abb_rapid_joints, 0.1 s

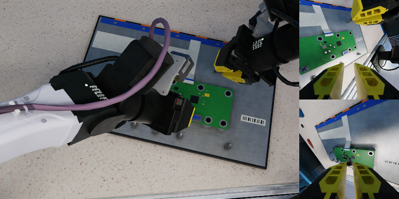R joints 16 83 55 -42 -24 49, 272 -147 112, 17 48 -86, -41 -76 -50, 13. L joints -52 91 54 -14 16 -29, 193 -52 110, 12 -65 -75, -56 -67 50, 22. Camera -19 31 711, 37 -5 -93, -8 -100 2
T_ROB_R: MoveAbsJ [15.9,82.9,55.1,-42.3,-23.8,49.2], vmax, fine, tool0;
T_ROB_R: g_MoveTo 12.6;
T_ROB_L: MoveAbsJ [-51.7,91.3,54.4,-14.0,15.9,-29.5], vmax, fine, tool0;
T_ROB_L: g_MoveTo 21.8;

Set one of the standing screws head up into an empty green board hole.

T_ROB_R: MoveAbsJ [19.2,84.1,58.2,-50.3,-13.8,52.1], vmax, fine, tool0;
T_ROB_R: g_MoveTo 0.0;
T_ROB_L: MoveAbsJ [-57.6,97.1,59.5,-21.8,4.6,-27.2], vmax, fine, tool0;
T_ROB_L: g_MoveTo 22.0;
